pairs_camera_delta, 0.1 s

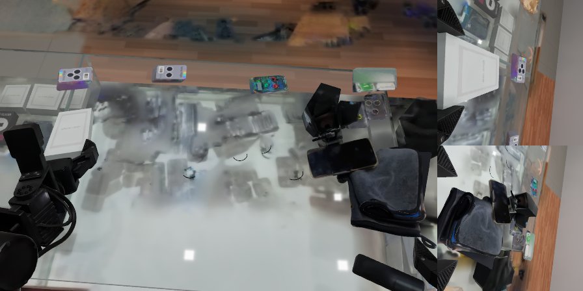R 384 151 636, -13 -41 90, 98 -18 6, 103. L -332 3 796, -17 -43 89, 98 -17 11, 91. Camera 804, 0 -50 -87

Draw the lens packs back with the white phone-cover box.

L: position x=-15 y=-36 z=+10 rotation rx=-0.9 ry=-0.4 rz=-2.0 grip=-40
